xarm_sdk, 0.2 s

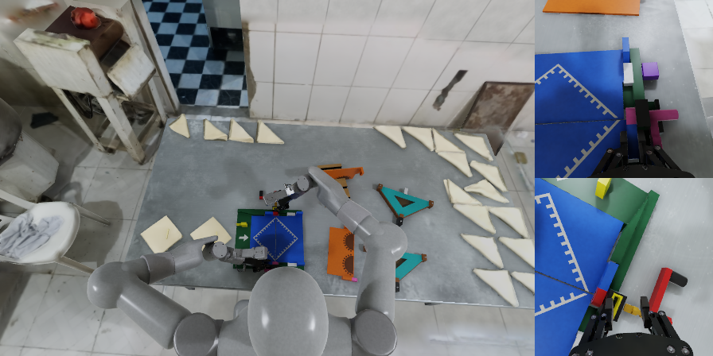R 527 1 60, 1 49 -87, 88 41 24, 32. L 274 42 29, -2 -76 -65, -100 3 0, 12. Camera 14 45 1227, 49 -1 -87, -1 -100 0
right.set_servo_cartesian([527.1, 1.0, 59.8, 164.8, -25.6, 121.3])
right.set_gripper_position(386)
left.set_servo_cartesian([274.2, 42.0, 28.5, 179.8, -49.8, -91.5])
left.set_gripper_position(143)

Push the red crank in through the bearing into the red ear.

right.set_servo_cartesian([548.2, 3.2, 69.5, 163.2, -9.5, 136.9])
right.set_gripper_position(406)
left.set_servo_cartesian([274.5, 42.0, 28.6, 179.8, -49.8, -91.5])
left.set_gripper_position(0)
